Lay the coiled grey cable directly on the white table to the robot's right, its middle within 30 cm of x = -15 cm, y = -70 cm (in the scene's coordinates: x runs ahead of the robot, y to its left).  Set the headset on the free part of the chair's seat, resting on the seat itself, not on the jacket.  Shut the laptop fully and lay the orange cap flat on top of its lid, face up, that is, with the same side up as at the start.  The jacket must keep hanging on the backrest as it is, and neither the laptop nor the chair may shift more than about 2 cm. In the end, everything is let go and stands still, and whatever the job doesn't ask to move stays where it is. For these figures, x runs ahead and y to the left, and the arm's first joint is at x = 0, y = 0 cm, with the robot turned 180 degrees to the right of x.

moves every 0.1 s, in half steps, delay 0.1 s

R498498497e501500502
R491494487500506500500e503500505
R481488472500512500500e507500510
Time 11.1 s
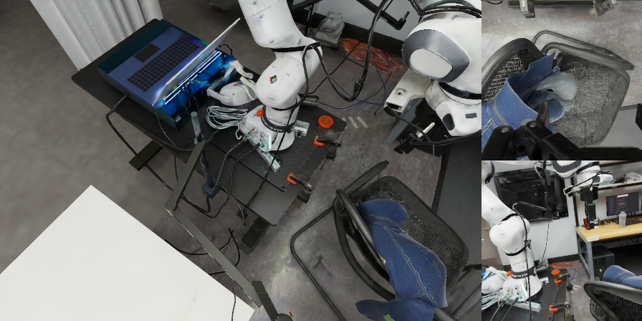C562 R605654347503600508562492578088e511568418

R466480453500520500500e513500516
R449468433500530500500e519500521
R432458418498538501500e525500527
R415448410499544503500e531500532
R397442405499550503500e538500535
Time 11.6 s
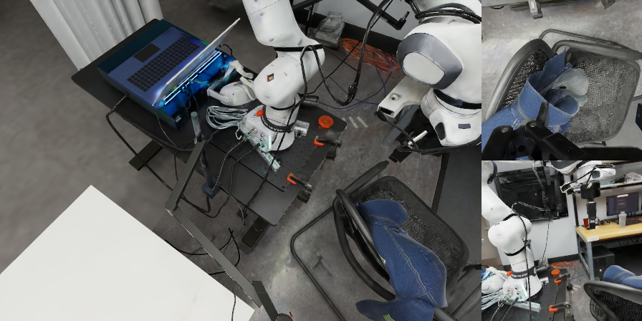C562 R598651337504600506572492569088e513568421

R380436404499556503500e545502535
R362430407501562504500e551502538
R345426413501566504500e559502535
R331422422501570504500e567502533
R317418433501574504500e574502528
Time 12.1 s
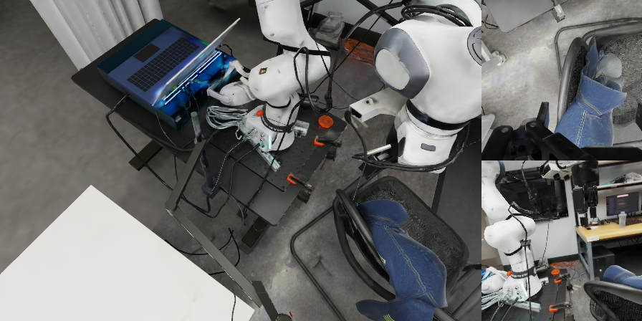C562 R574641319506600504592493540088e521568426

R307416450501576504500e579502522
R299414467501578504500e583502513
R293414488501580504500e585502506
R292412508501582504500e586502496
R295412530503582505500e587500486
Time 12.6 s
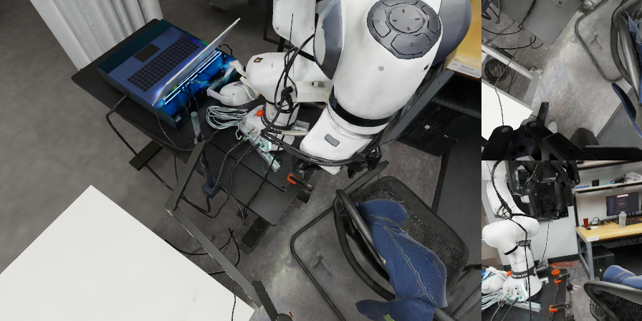C562 R536628310506600501600494493088e534568429

R301414550503582505500e586500474
R310414568505582504500e583500467
R321416582504582502500e580500457
R336418596504580502500e572500450
R352422607504578502500e567500446
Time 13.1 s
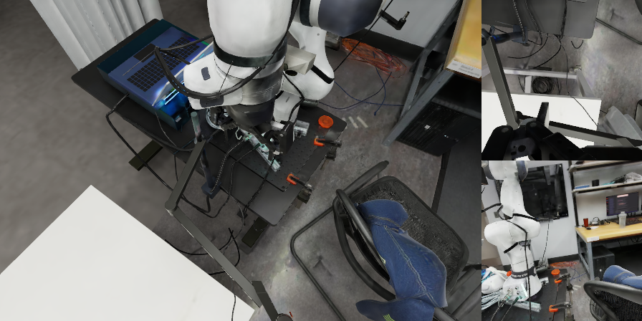C562 R497613320504600499584496446088e548569426

R371426613504576502500e560500442
R389428619504572502500e553500439
R406432619504568502500e546500436
R423436615503564501500e539500436
R438442610503560501500e530500437
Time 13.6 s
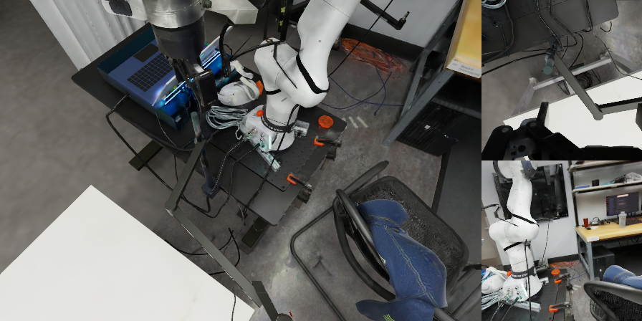C562 R471601343501600499552498414088e557569417

R453448600503556501500e524500441
R466452590502550499500e519500445
R476458576502542499500e513500451
R486464562502536499500e509500456
R494472545502528499500e506500462
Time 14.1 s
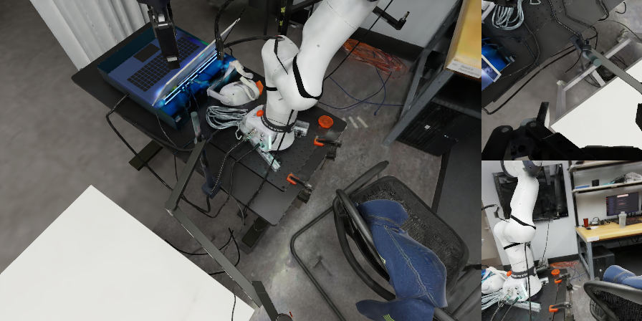C562 R462594362500600500524500403088e561569409

R499478527501520497500e503500472
R503484512501514497500e503500479
R507488503499508498500
R508492497499506498500
R508492497
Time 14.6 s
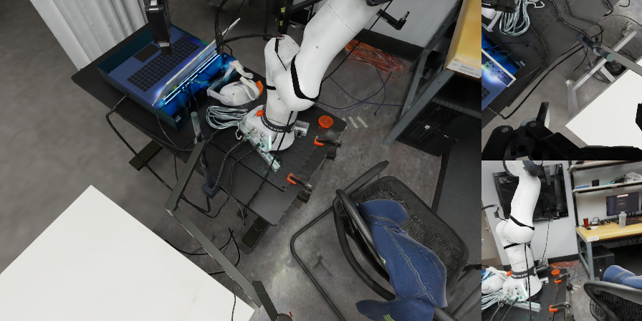C562 R460591367499600501515501401088e562569406

R508492497499506498500
R508492497
R508492497
R508492497
R506492498
R506492498
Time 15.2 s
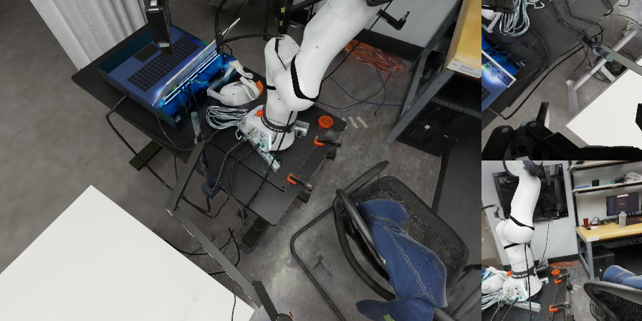C562 R460591367500600501514501401088e562569405

R504494499
R504496499
R503498498
hold
hold
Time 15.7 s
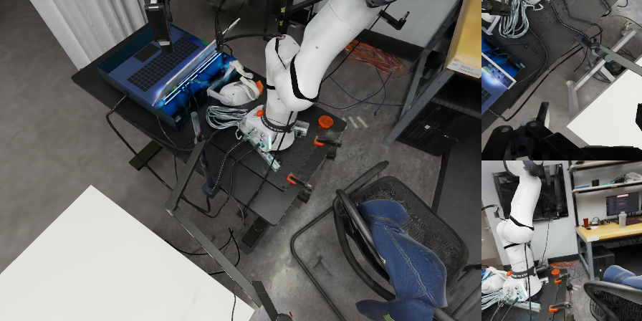C562 R461591366500600501513501401088e562569404

R507514524499508498460
R511530550498516497460
R515544574498524497460
R515542562498518497460
R518548567499520498460
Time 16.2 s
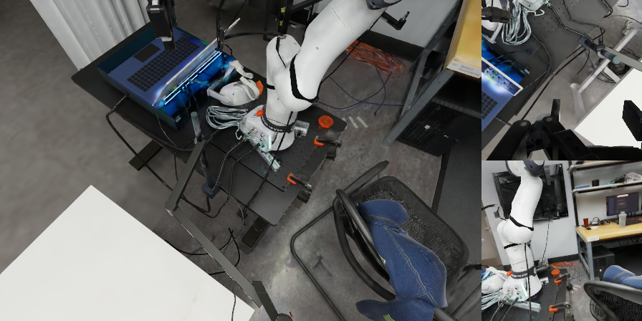C562 R462593372502600500505500400062e564570404

R517552570499522498460
R518560582500526500460
R511550567501520502462
R510552573501520502472
R507556577504522502481
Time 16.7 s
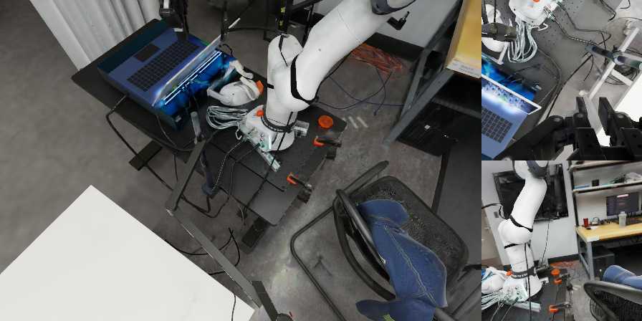C562 R466599383506600497491498400015e570573404

R506562589504524502490
R501552571503518505500
R502554573503520505500
R503556577505522504500
R506562589505524504500
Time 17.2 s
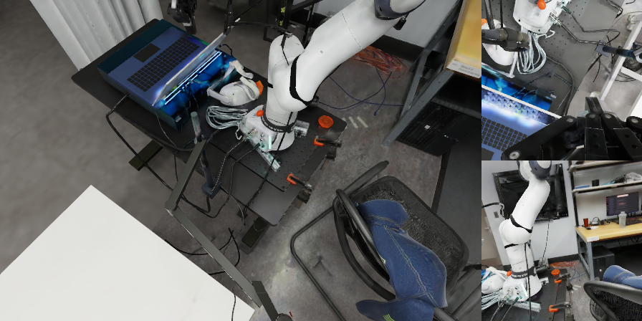C562 R468606395508600496477498403001e575575403

R502552573505518504500
R503554574505518504500
R506556578505520504500
R506562589504524502500
R503552570504518502500
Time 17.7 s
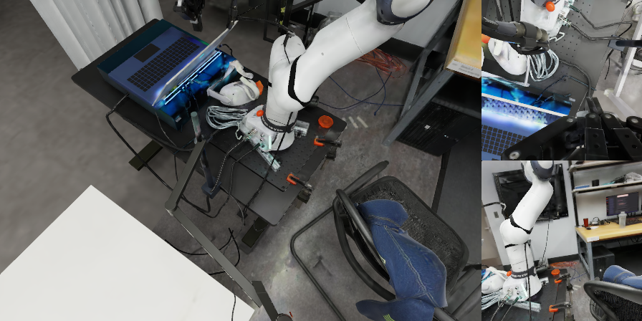C562 R470613407509599495464498407001e578577401

R504554572504518502500
R505556576506520501500
R504560583506522501500e519514521
R504554572506518501500e519514528
R503550563504514502500
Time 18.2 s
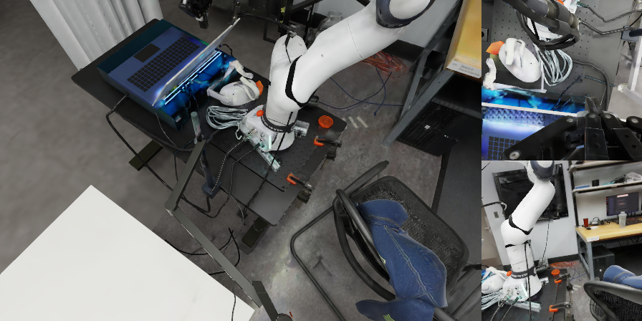C562 R473621420510599493450499413001e580578400

R500544550505512504500
R498542544505510504500
R499538542507508503500
R496536538507506503500e514512532
R497532535507504503500e514510532
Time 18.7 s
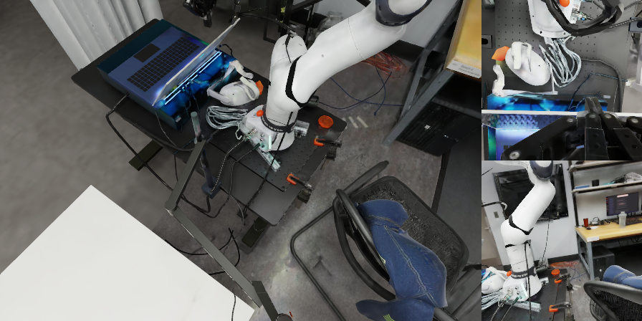C562 R474625427510599491442499418001e581579402

R495532532505504504500
R493530526505502504500
R492530524505502504500
R492530524507500503500
R492526520507500503500e511510531
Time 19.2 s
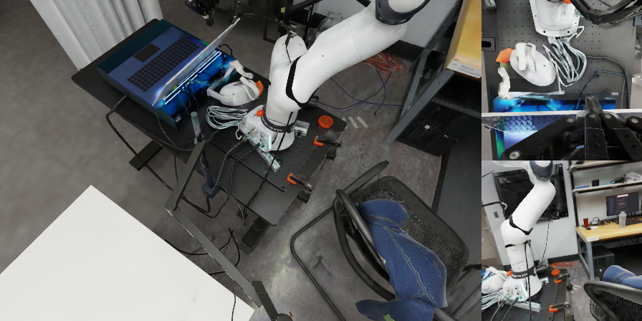C562 R475627431510599491438499421001e581579403

R491524515507498503500e511510531
R491520511505496504500
R488520508505496504500
R488520508505496504500
R489520509505494504500
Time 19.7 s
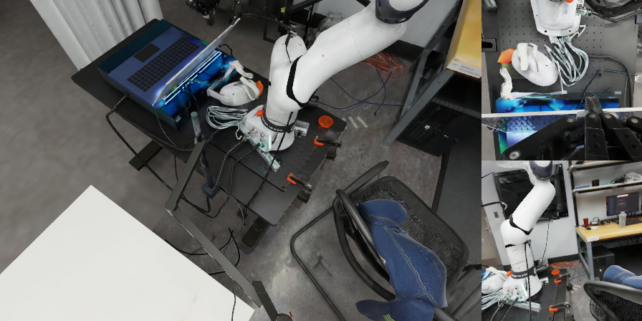C562 R476628432510599491437499422001e581579404

R489520509505494504500
R489520509505494504500
R488520508505494504500
R488520508505494504500
R488520508507494503500
R488520508507494503500
R488520508505494504500
R490548514506494506500
R492578520509494506500
R495604525510492508500
R496596519508492509500
R498600518508492509500
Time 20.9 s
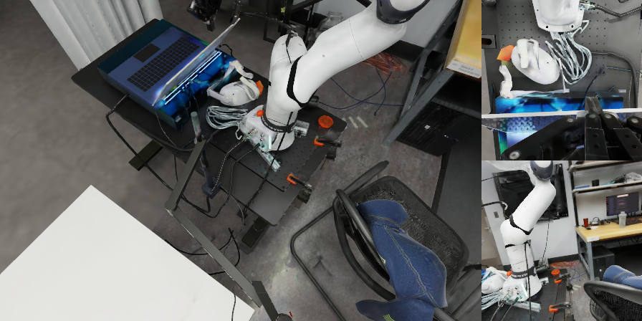C562 R475634434509599492437500422001e582580404

R499602520509492511500
R499610524510492512500e543538525
R499596520509492511500e538536528
R496598519508490512500
R490598518508490512500
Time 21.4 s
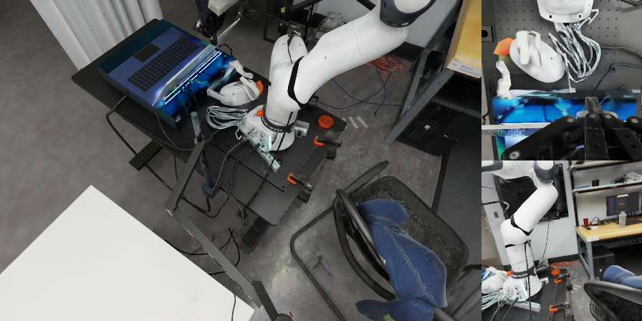C562 R476651438506600496438501422001e587584405

R487606520508490512500
R490586514507490510500
R469558525505490508500e494498538
R448532537507490507500e468476545
R428506547506490506500
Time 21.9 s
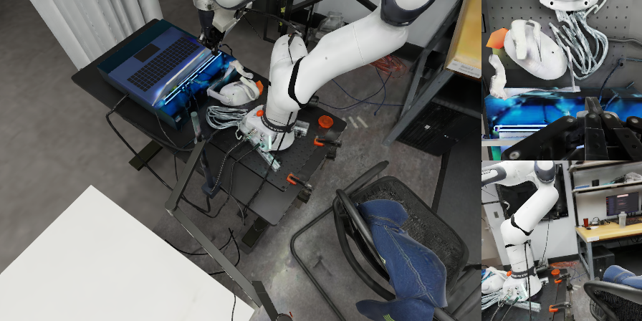C562 R475663442502600498438499421001e588585407

R417492552504490502500
R409480558504490499500
R399474564504490499500
R399476564506490501500
R392480569506490501500
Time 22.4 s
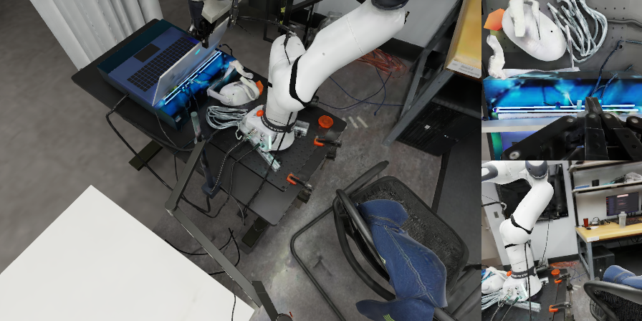C562 R466659449501600498438499422001e580579413

R387486572506490501500
R384490574504490502500
R379498577504490502500
R377504579506490501500
R379510577506490501500
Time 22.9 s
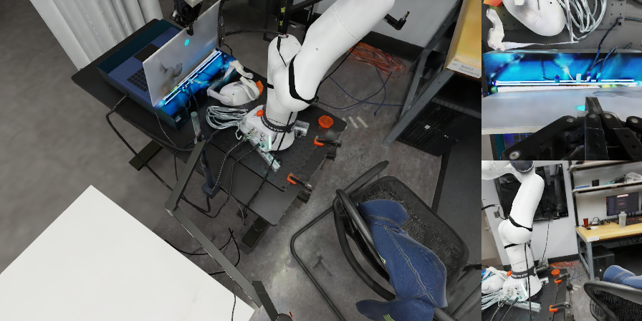C562 R453655459501600497438498422001e564572417

R380518576507490500500
R380524576507490500500
R384528574507490500500
R384536574507490500500
R384542574507490500500
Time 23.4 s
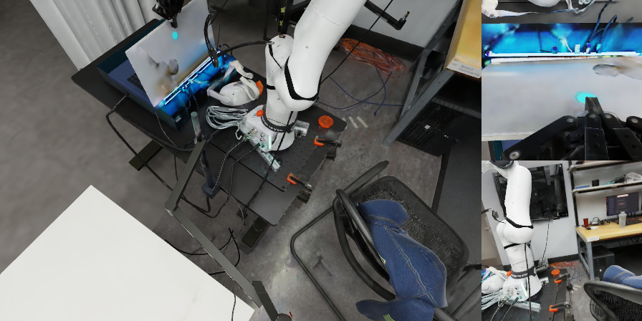C562 R438656469501600496438497422001e544566418

R388546574510490501500
R391554571512490500500
R395562569513490498500
R400566566512490497500
R406574564512488497500
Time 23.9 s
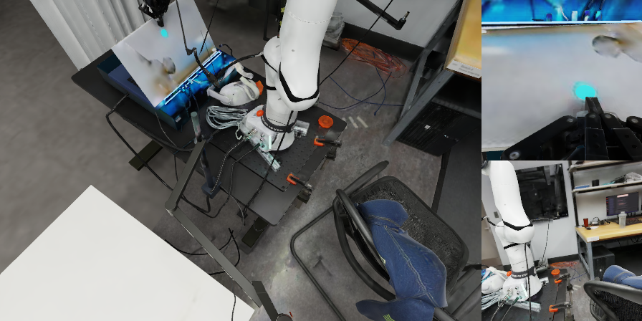C562 R423662479499600494438495422001e520566415

R412582563512488497500
R419584563513490498500
R426592558512490497500
R433596554511490498500
R438598548509490496500
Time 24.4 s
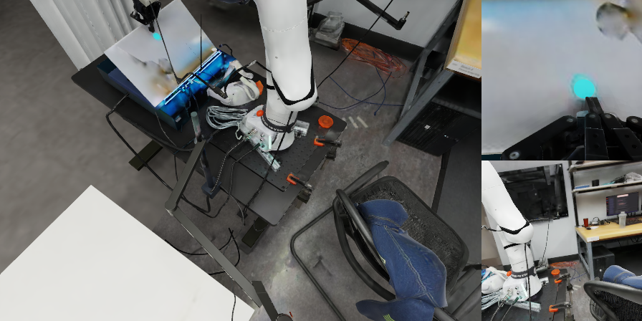C562 R411675487499600496438496422001e496573411

R446602542509490496500
R452604539508490497500
R455604534509490499500
R463596527507490500500
R471584521507488500500
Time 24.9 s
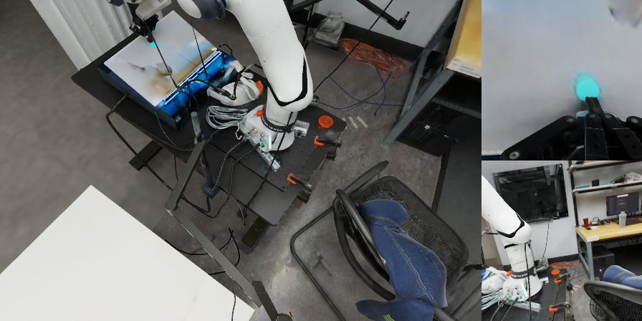C562 R404691493501600497438498422001e482582413

R475570516507488500500
R479556512507490500500
R481542510506490501500
R481534508506490501500
R483530507506490501500
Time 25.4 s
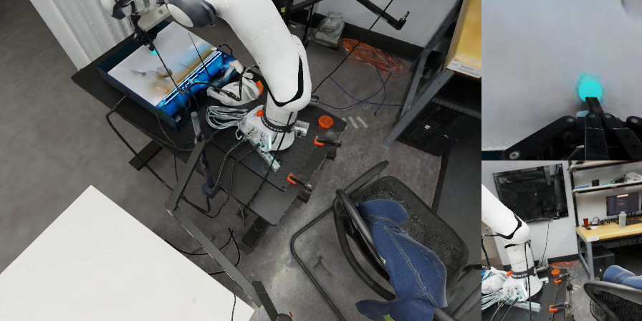C562 R402702495501600497438499422001e476588414

R483528507507490503500
R483526507507490503500
R484522505507488503500
R485520503506488501500
R485518503506488501500
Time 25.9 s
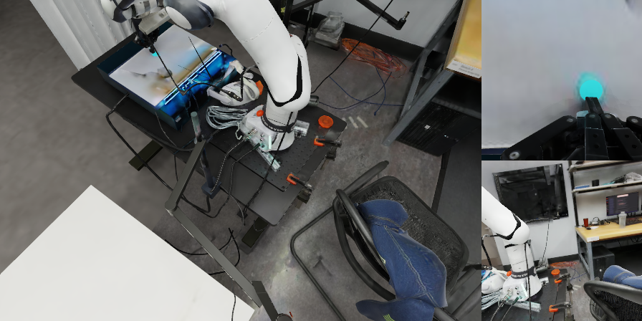C562 R402706495501600497438499422001e474590415

R485518503506490501500
R485518503506490501500
R485516503507490503500
R485514503507490503500
R487512502507490503500
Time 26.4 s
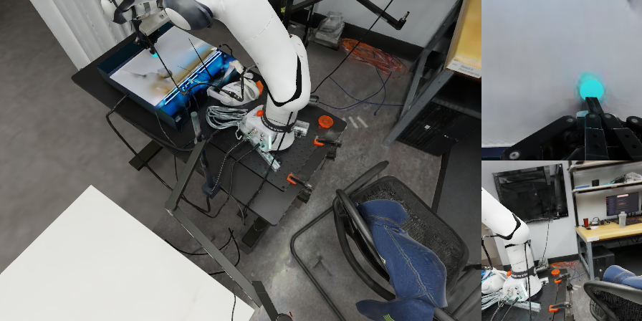C562 R402707495502600497438499422001e474590416

R487510502506490501500
R488510500506490501500
R488510500506490501500
R488510500506490501500
R488510500506490501500
R488510500506490501500
R488508500506490501500
R492506498503492501500
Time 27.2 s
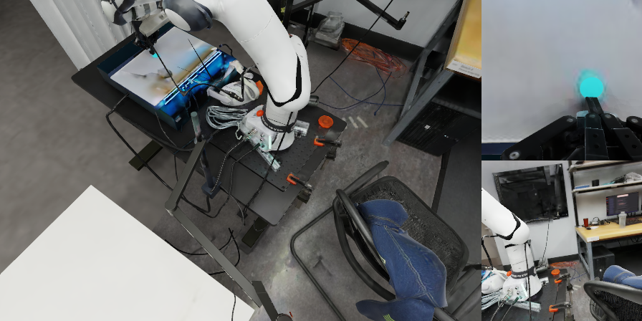C562 R401708496501600498439499420001e473591416

R496502498
R497502499
R497502499
R499504498
R499502498
R499502498
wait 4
R517460489502500499540
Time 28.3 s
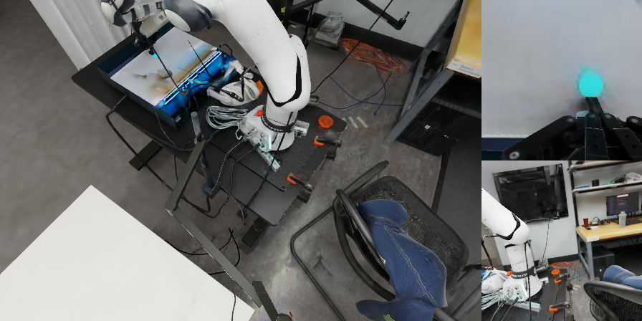C562 R400708496501600499441499419001e474590415

R537416480500500500540
R563404468501498497540
R588400456498498497540
R609412440495500496540
R599436442494502494540
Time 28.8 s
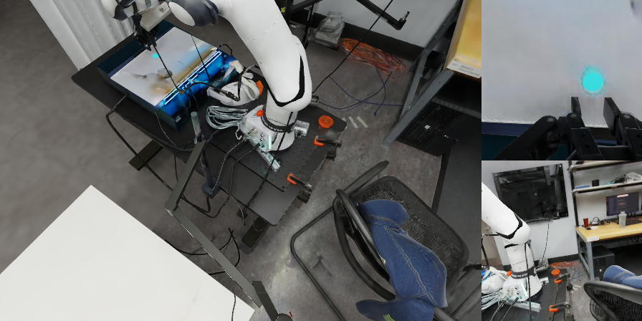C562 R404699496501600502444502417034e479585413

R602460437494502494540
R607476437496502493540
R614486437497500492532
R596488446498500497523
R597488443498500497514
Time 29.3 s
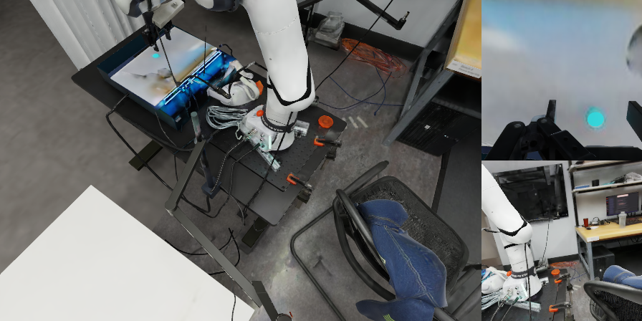C562 R419694489505600501446504416079e492575411

R599488442498500497505
R608490439498500497500
R590490443
R591492442496500501500
R595492440496498501500
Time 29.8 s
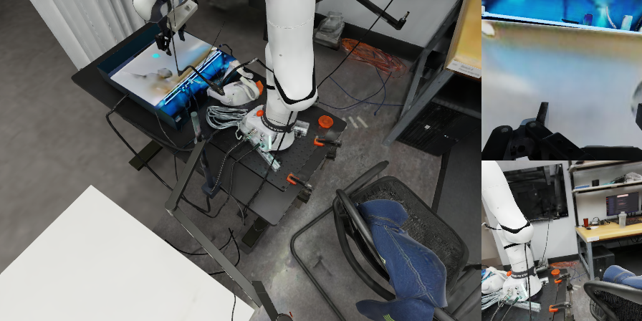C562 R433693483510600502449507414088e506569412

R602494437497498499500
R586496441
R587496440495500503500
R593496441497498502500
R604498444497498499500
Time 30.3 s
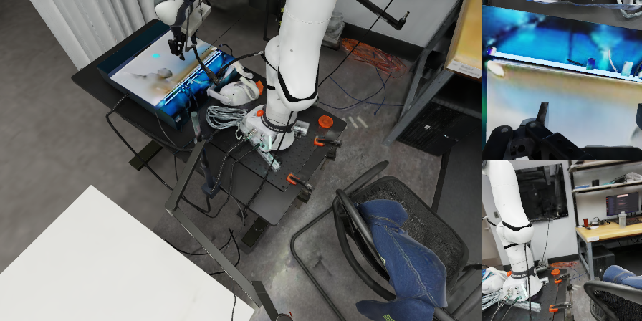C562 R447693477512599503452509412088e524565416

R589496446
R591494442497500499500
R597492443496500498500
R607494441497498495500
R593494448
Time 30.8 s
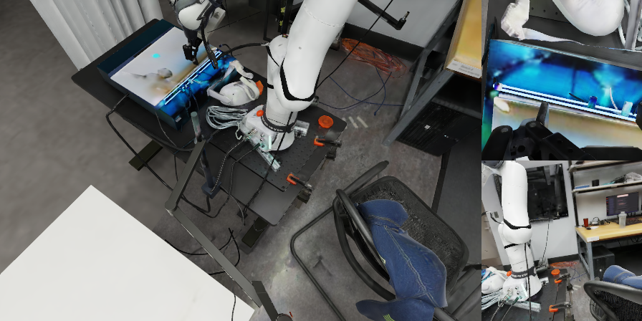C562 R459693471513599504455509411088e539565418

R595496447499500498500
R598496445501498497500
R604498444501498494500
R591498450
R582496453501500497500
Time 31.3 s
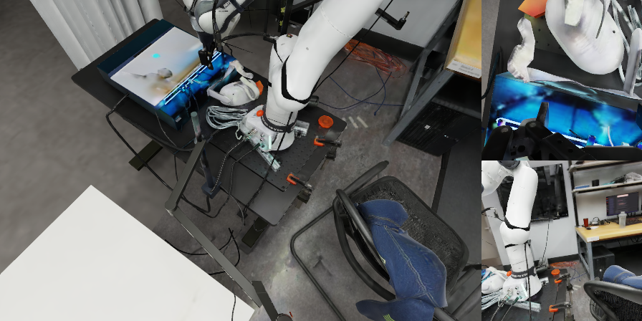C562 R475693464517598503459510409088e558569415

R573498459e618554487
R570498464502500496500e612556491
R562500467
R553502468
R547504474
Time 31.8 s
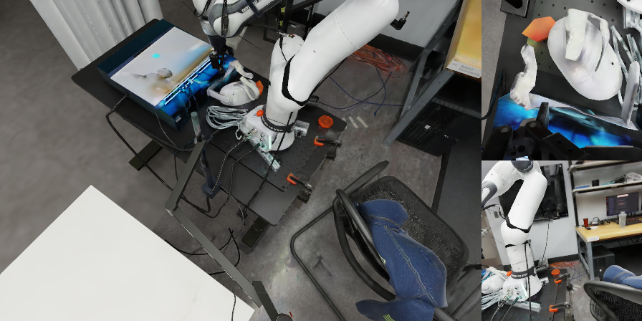C562 R485692460519598504461511408088e571574412

R544506476502502499500e579554508
R542506480e575554513
R538506477
R531506475
R525506476
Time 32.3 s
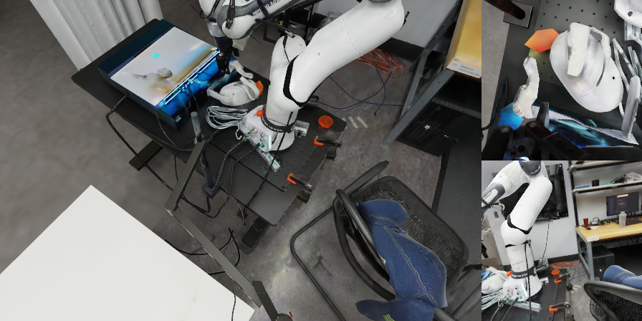C562 R490692458519598505462512408088e579579411

R521508481e549544520
R519508485e540538521
R517510486
R513508484
R512510485
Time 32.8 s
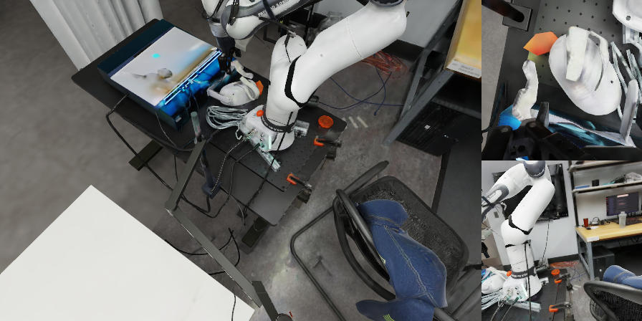C562 R492692457518598505462512408088e584582411

R513510487
R513510487
R513510487
R513510487
R513510487
R508508487
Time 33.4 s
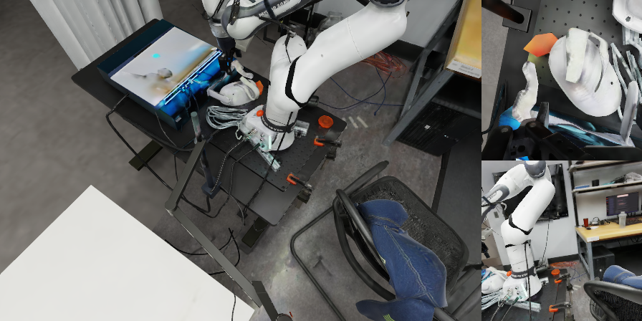C562 R492692457519598505461512409088e585583411

R505504489
R502500496
hold
hold
hold
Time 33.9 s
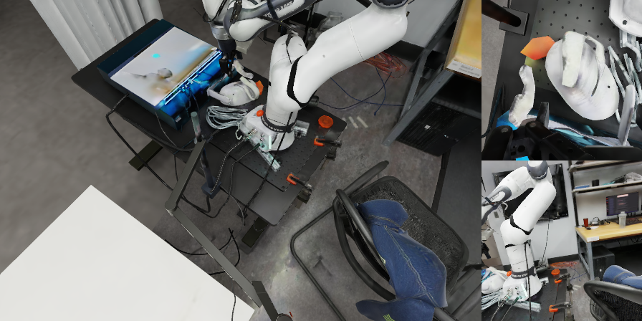C562 R493693455519598505461512409088e587585413

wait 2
R508530502501498497500
R514558503
R516576502498498497500
R511582502e450466530
R511576505e445464534
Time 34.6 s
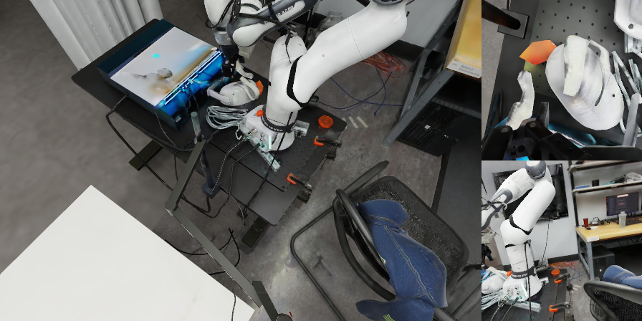C562 R496699455520598505462512408088e586584414

R507566507
R502550506
R502542506
R501536509
R501534509
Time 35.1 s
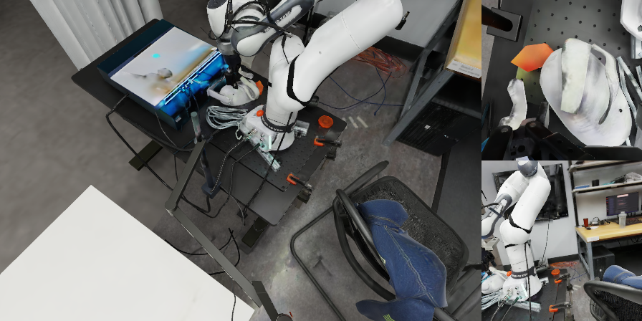C562 R497709455521598504462511408088e581581419

R501530509e462480518
R502528506e467482519
R499520506e462478508
R497518507
R497514507e455470496
